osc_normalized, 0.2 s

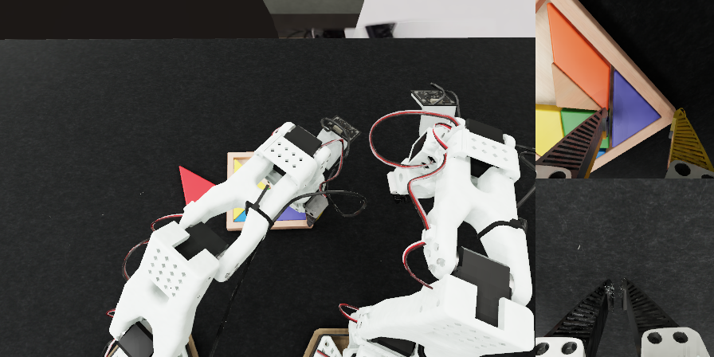R 193 -212 56, 5 -1 -100, 4 -100 1, 0. L 188 -58 27, 0 1 -100, -68 -73 -1, 38. Camera 31 -8 455, 43 -3 -90, -1 -100 2

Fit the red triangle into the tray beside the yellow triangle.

[0.000, 0.000, 0.000, 0.000, 0.000, 0.000, 1.00, 0.036, 0.022, 0.024, -0.007, -0.008, 0.135, 0.55]
